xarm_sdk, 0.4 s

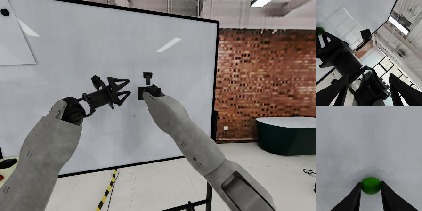R 820 130 1298, 97 25 1, 25 -97 0, 30. L 637 186 1329, 57 -75 34, -66 -16 73, 60. Base. Camera 135 59 1333, 99 0 -16, 0 -100 0
right.set_servo_cartesian([820.2, 130.2, 1297.9, -2.6, -89.5, -163.1])
right.set_gripper_position(280)
left.set_servo_cartesian([636.5, 186.4, 1328.7, 65.0, -36.0, 52.3])
left.set_gripper_position(564)
base.move(0.0, 0.0, 0.0)

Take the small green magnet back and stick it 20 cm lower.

right.set_servo_cartesian([819.4, 137.3, 1222.7, 154.7, -89.5, 40.1])
right.set_gripper_position(232)
left.set_servo_cartesian([636.7, 186.6, 1328.9, 65.0, -35.9, 52.4])
left.set_gripper_position(578)
